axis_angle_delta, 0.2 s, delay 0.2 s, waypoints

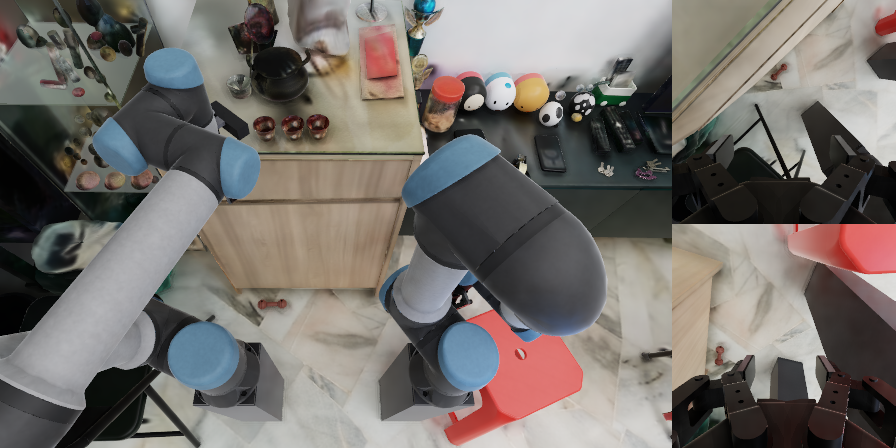R 207 -282 117, -14 33 -94, -95 -31 3, 55. L 324 253 442, -3 1 -100, -67 -74 1, 85. Camera -152 18 1104, 51 -2 -86, 0 -100 2

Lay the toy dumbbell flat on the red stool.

right position: 1.2 6.3 -3.8; rotation: -0.02 0.05 1.00 31.5
